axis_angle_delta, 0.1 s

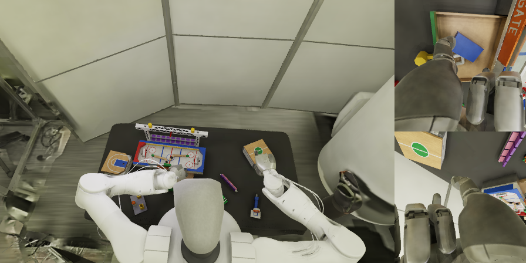R 466 -283 217, 50 -5 -87, -86 8 -50, 32, tips -51 -70 198, -47 -109 198, -28 -73 99, -8 -77 94, 10 -85 84. L 404 145 60, 31 30 -90, 72 -69 2, 74, tips -60 51 197, -59 138 196, -28 77 99, -7 79 94, 11 85 83. Camera -85 15 1320, 54 2 -84, 7 -100 2

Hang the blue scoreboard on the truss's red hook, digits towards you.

right position: 0.0 0.0 0.0; gripper: 3.4; index: 0.0 0.1 0.0
left position: 0.0 0.0 -0.6; rotation: -0.67 -0.12 0.73 0.6; gripper: 7.6; index: 0.0 0.0 0.0
